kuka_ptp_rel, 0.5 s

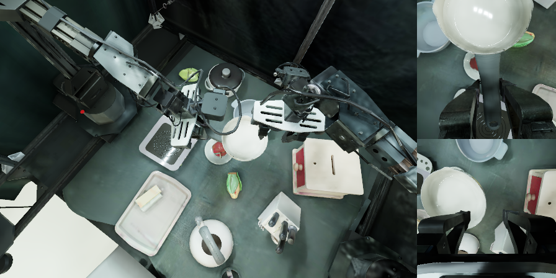R joints -20 13 -13 3 86 45, 130 -54 219, -4 7 -100, 43 -90 -8, 47. L joints 4 -11 29 16 45 -31, 62 94 185, 21 -46 -86, -91 -42 0, 20. Camera -115 -31 730, 29 19 -94, 55 -83 0

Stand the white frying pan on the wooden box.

R: PTP_REL {A1 -1.87, A2 0.83, A3 8.72, A4 3.60, A5 -12.10, A6 -5.92}
R: GRIP(45.9)
L: PTP_REL {A1 0.01, A2 0.00, A3 -0.11, A4 -0.04, A5 0.10, A6 0.05}
L: GRIP(0.5)
